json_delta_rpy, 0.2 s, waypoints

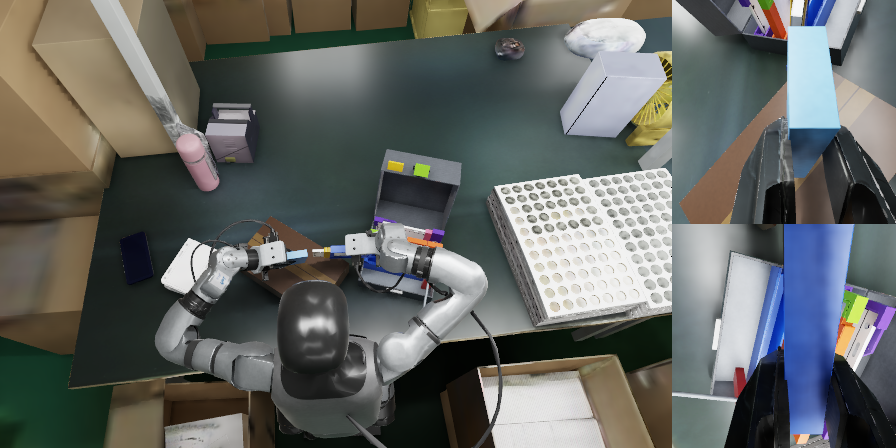R 285 -135 202, 29 5 -95, 96 -2 29, 17. L 276 83 203, 27 -75 -60, -95 -12 -29, 17. Camera -131 -30 1120, 47 0 -88, -5 -100 -2

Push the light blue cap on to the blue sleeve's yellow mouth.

{"right": {"position": {"x": 0.1, "y": -0.1, "z": 0.2}, "rotation": {"roll": 0.0, "pitch": -0.1, "yaw": -0.1}, "grip": 0.00}, "left": {"position": {"x": 4.2, "y": 1.4, "z": 4.3}, "rotation": {"roll": 0.0, "pitch": -1.6, "yaw": 0.8}, "grip": 0.00}}
